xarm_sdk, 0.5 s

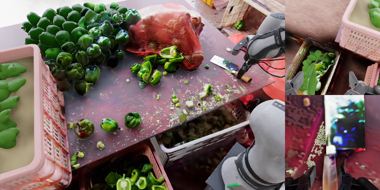R 262 -872 376, -1 0 -100, 5 -100 0, 51. L 347 447 754, 48 1 -88, -1 -100 -2, 89. Camera 155 -11 1138, 41 -40 -82, -69 -73 1
right.set_servo_cartesian([261.6, -872.3, 375.8, 179.9, 0.5, 2.6])
right.set_gripper_position(490)
left.set_servo_cartesian([347.1, 446.9, 754.4, -178.7, -28.9, -0.9])
left.set_gripper_position(850)

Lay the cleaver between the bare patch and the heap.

right.set_servo_cartesian([268.9, -876.5, 371.4, 180.3, -0.3, 2.0])
right.set_gripper_position(0)
